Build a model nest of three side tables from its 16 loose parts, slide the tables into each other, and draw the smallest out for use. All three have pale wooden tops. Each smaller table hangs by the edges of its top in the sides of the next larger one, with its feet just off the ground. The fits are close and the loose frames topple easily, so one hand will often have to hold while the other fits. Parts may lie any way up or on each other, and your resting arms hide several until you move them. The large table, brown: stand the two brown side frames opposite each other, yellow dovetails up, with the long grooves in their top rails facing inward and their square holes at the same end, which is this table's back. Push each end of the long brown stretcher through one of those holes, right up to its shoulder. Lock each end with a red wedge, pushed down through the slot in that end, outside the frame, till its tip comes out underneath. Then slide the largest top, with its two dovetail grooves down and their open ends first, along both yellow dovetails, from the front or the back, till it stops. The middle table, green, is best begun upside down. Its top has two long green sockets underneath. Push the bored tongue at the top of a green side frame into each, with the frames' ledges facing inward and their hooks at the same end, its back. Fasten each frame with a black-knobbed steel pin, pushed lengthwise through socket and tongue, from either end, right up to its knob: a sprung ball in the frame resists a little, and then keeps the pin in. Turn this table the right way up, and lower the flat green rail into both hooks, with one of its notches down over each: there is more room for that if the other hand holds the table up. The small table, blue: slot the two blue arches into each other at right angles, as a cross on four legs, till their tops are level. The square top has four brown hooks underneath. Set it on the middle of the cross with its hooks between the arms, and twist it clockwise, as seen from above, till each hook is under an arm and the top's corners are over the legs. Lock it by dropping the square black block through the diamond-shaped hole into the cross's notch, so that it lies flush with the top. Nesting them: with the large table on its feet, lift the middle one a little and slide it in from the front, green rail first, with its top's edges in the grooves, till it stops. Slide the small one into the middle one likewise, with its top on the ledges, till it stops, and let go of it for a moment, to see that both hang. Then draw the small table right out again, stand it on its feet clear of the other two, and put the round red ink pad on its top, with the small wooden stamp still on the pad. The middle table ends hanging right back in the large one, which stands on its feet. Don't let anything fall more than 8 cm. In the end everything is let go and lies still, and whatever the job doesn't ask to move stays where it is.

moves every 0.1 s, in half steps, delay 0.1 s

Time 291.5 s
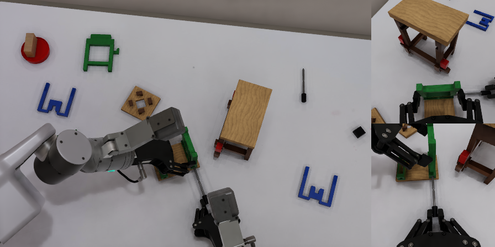C571 R508746295473561575594501534009e599690224 L498734318572565526533501406061e395680241

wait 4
R502500498
R503500494
R503502492
R501502492
R501500496
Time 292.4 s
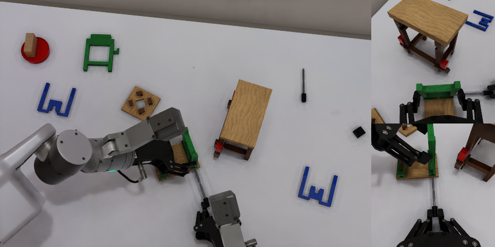C571 R508746294473561574594501534009e599690223 L498734318572565526533501406061e395680241

hold
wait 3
R500502502
R501504504502498500491
R501504504
R502504502
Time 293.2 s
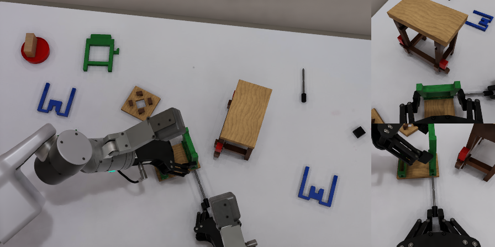C571 R509747294472561575594501534009e600690223 L498734318572565526533501406061e395680241

hold
R501500504
R499500504
R499500504
R499500504
R497498504
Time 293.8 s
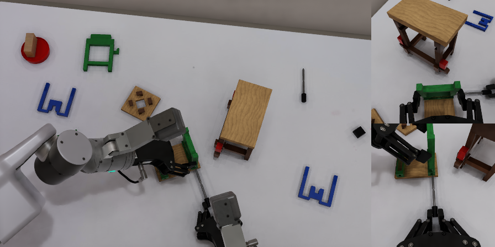C571 R509747294473561575594500534009e600690223 L498734318572565526533501406061e395680241

R497498504
R495498507
R495498509
R495496511
R494496515
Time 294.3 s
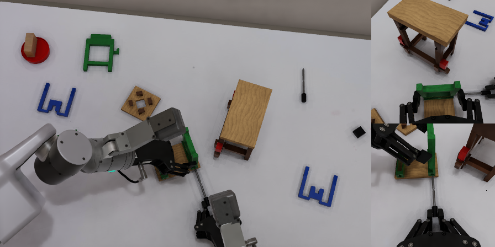C571 R509748295473561574594500534009e599690224 L498734318572565526533501406061e395680241

R494496517
R494496515 L503502496
R496496513 L505502493
R497496510 L505502491
R499496510 L507502489
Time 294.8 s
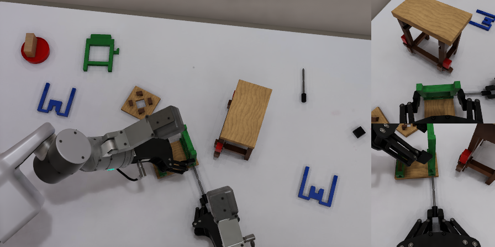C571 R508748296473561574594500534009e598690224 L497733319571565527534502406061e395680241

R499496508 L507502489
R499496508 L507502489
R499496508 L507502489
R499496508 L507502489
R499496508 L507502489
R499496508 L507502489
R499496508 L507502489
R499496508 L507502489
R499496508 L507502489
R499496508 L507502489
R499496508 L507502489
R499496508 L507502489
R499496508 L507502489
R501496504 L507502489
R502496500 L507502489
R504496497 L507502489
R503496494 L507502489
R501496496 L505502491
L503502494
L504500497
L502500498
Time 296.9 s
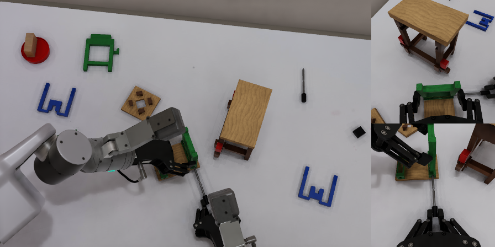C571 R508747295472561575594500534009e599690224 L498734318572565526533501406061e395680241

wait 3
R502500498
R503500494
R503500492
R503502490
R501502492
R499502496
hold
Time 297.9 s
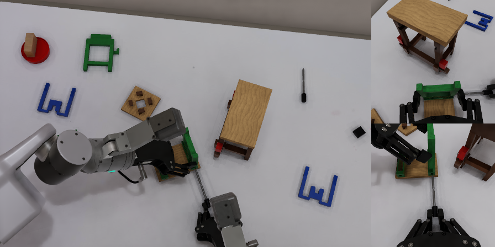C571 R509747294473560575594500534009e600689223 L498734318572565526533501406061e395680241

hold
R498500500
R498498500
R498496502
R496496503
R496496503
R496496503
R498498502
R498498502
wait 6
R498500500
R498500502
R499500504
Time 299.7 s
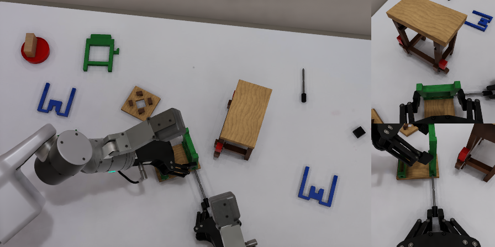C571 R508746294472560575594500534009e599690223 L498734318572565525533501406061e395680241

R499500504
R499500504
R499500504
R499500504
R499498506
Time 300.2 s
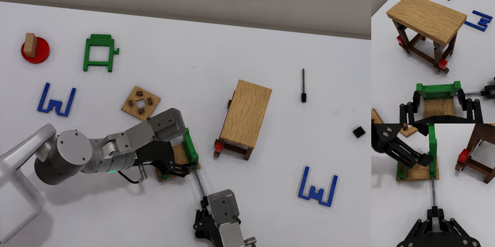C571 R508747295473561575594500534009e599690224 L498734318572565525533501406061e395680241

R499498504
R499498504
R498498502
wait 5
R499498504
R497498504
R497498506
R497498508
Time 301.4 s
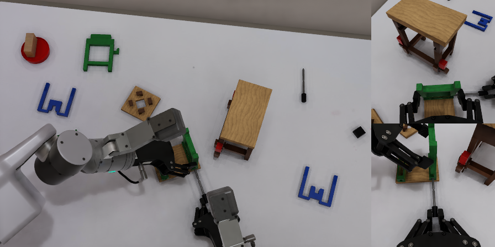C571 R508747296473561575594500534009e598690225 L498734318572565525533501406061e395680241

R496498513
R494498515
R492498519
R492498519
R493498521
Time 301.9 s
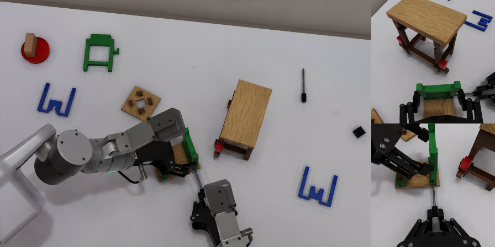C571 R507747299473561575594500534009e597690226 L498733318572565526533501406061e395680241

R491498523
R491498525
R491498525
R491498525 L503502496
R492498527 L505502493
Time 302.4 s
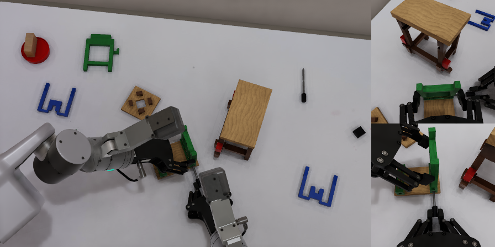C571 R504746304473561574594500534009e594690229 L497733319571565527534502406061e395680241

R493500523 L505502491
R495500521 L507502491
R496500517 L507502491
R498502512 L507502491
R499502508 L507502491
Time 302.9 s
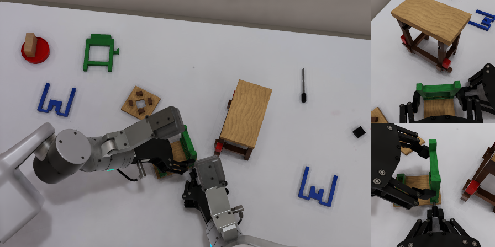C571 R503746309473561575594500534009e592690232 L497733319571565527534502406061e395680241

R499502508 L507502491
R501502504 L507502491
L507502491
L505502491
L505502491
L507502491
L507502491
L505502491
L505502491
L505502491
L505502491
L505502491
L505502491
L505502491
L505502491
L505502491
R500500502 L505502491
R499500504 L505502491
R499500506 L505502491
R499500506 L505502491
R499500506 L507502491
R501502504 L507502491
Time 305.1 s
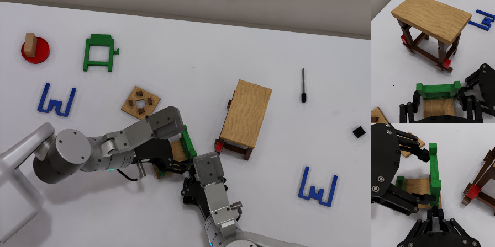C571 R502746310472561575594500534009e591690232 L497733319571565527534502406061e395680241

R501502504 L507502489
R501500504 L507502489
R501500504 L507502489
R501500504 L507502489
R501502504 L507502489
R501502504 L507502489
L507502489
L507502489
L507502489
L507502489
L507502489
L507502489
L507502489
R500500502500500500514 L505500493498504500514
R502500502500500500512 L502500498498504500512
R502498500500500500509 L502500498498502500510
L503490506
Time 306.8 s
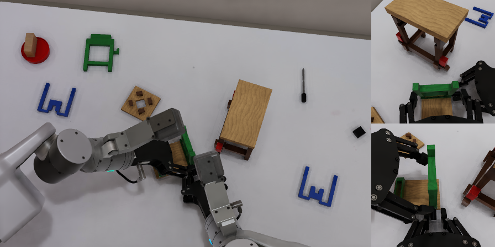C571 R502746311472560575594500535019e591690232 L497735318571566524532500405071e395680241

R501494492 L499484506
R502488488 L495478505
R507480477 L482468502
R510474470 L476462501
R510472466 L467460506506504501500
